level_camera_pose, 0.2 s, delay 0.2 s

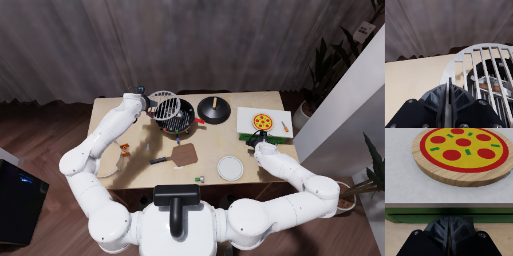R 354 1178 598, 8 71 70, 99 0 -11, 0. L -245 1009 736, 6 77 63, 99 0 -10, 4. Camera 1224, -1 87 50, 100 1 0
R588794400508571570599500489000 L439752434506577563599500490004

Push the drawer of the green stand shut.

L451757434509577563599500485000
